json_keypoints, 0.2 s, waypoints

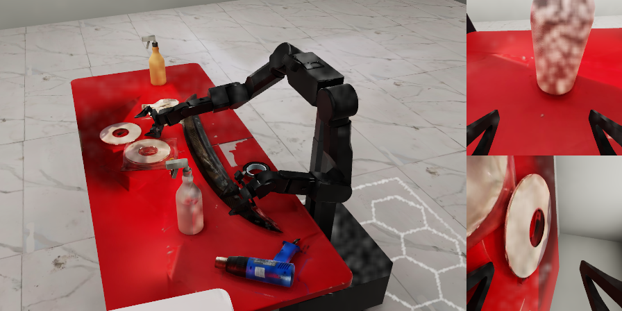R 617 -487 57, 84 -39 -37, 33 -16 93, 99. L 441 238 91, 93 1 -38, 0 -100 -3, 99. Camera 875 1481 1208, -29 -77 -56, -94 35 0
{"right": {"points": [515.8, -440.3, 101.1, 597.0, -477.6, 1.3, 636.9, -496.5, 112.3]}, "left": {"points": [330.4, 235.9, 136.7, 441.7, 178.0, 89.6, 441.3, 297.2, 93.2]}}

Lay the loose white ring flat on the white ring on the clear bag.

{"right": {"points": [515.8, -440.5, 101.2, 596.8, -477.9, 1.2, 637.0, -496.7, 111.9]}, "left": {"points": [330.4, 235.9, 136.7, 441.7, 178.1, 89.6, 441.3, 297.1, 93.1]}}
